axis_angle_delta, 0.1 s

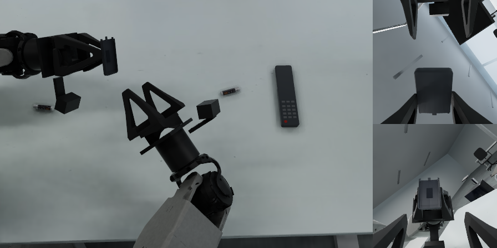R 515 101 208, -4 93 36, 61 31 -73, 65. L 496 182 240, 66 -68 31, 65 32 -69, 37. Camera 404 -213 805, 22 34 -91, 83 -55 0

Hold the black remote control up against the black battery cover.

right position: 1.6 -1.6 -0.8; rotation: -0.83 -0.46 -0.32 5.2; gripper: 6.8
left position: 0.1 0.0 0.0; rotation: -0.51 0.79 -0.34 2.4; gripper: 3.1
